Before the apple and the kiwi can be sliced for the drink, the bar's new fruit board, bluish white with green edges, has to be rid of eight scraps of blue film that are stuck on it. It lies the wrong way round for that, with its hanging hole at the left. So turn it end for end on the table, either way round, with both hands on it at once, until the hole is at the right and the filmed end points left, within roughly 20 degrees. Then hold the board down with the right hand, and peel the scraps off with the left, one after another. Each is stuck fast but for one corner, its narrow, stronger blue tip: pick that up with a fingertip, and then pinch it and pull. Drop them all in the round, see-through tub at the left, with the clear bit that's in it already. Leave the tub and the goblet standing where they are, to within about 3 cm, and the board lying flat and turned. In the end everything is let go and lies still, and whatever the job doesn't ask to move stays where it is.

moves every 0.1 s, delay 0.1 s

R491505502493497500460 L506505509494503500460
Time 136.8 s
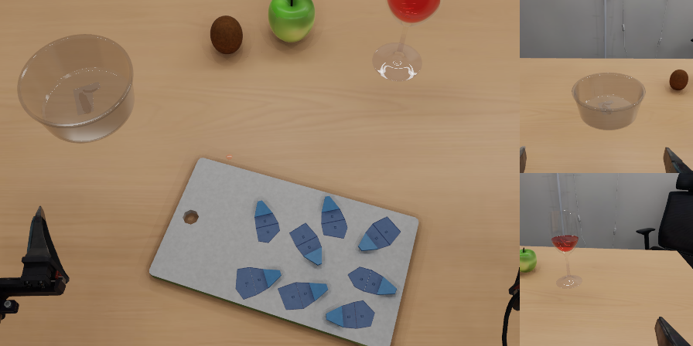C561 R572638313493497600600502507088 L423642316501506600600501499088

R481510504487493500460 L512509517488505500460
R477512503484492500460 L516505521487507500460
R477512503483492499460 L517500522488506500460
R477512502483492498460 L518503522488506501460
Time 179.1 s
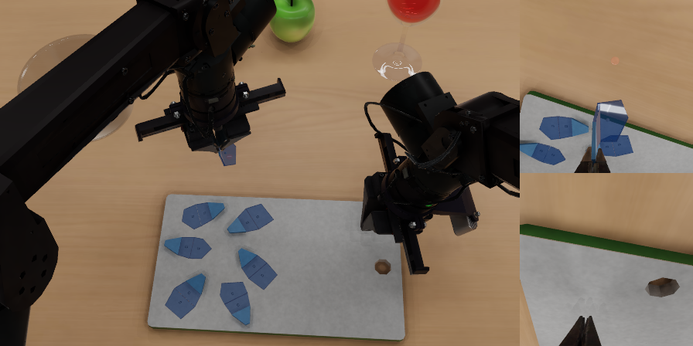C561 R524676324467594503510506401000 L478658346499600506596499529002

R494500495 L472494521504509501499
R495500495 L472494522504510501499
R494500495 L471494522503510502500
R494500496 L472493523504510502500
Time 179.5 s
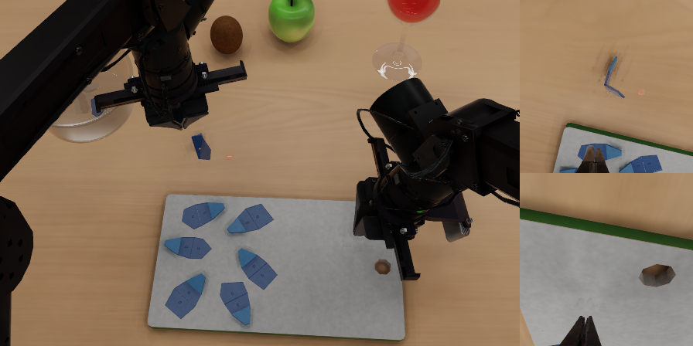C561 R522676322467594503508506401000 L467656353499600510598499520000

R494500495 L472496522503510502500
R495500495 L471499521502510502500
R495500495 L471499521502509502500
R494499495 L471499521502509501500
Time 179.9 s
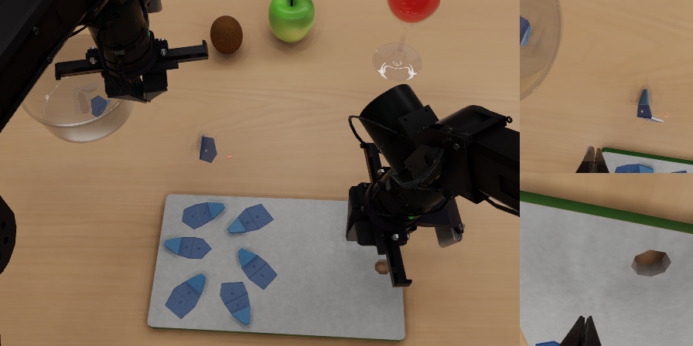C561 R519676321467594503508506401000 L456653362499599514599500511000

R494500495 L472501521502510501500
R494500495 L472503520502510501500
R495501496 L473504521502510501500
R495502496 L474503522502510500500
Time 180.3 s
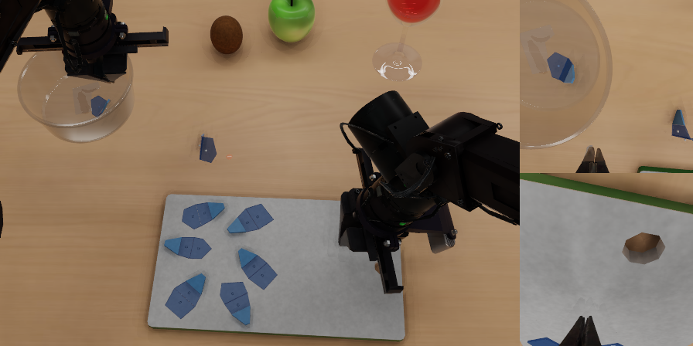C561 R517676319467594503508506401000 L444652369499598517600501501000

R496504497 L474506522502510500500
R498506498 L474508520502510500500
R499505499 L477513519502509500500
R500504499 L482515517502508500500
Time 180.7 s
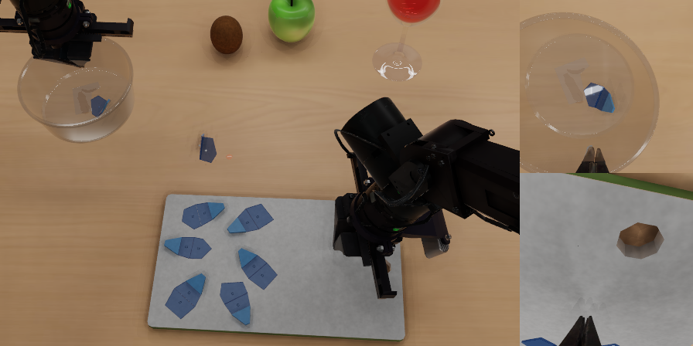C561 R516677318467594504508507401000 L433654377500598520600502492000

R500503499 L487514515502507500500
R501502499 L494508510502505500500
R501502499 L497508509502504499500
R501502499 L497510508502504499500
